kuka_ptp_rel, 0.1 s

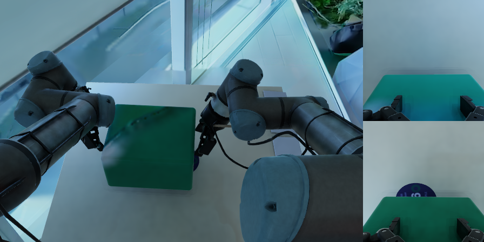R joints 90 -78 109 -123 -69 -84, 535 -49 134, 3 36 -93, -100 9 0, 87. L joints 81 -75 105 -122 -111 85, 557 228 136, -3 -37 -93, 100 -8 0, 88. Camera -120 13 975, 66 -1 -75, -2 -100 0

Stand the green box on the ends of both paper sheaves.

R: PTP_REL {A1 -2.43, A2 0.90, A3 -1.51, A4 1.62, A5 -0.09, A6 -2.75}
R: GRIP(87.6)
L: PTP_REL {A1 -2.09, A2 1.46, A3 -1.81, A4 -0.45, A5 0.21, A6 -2.32}
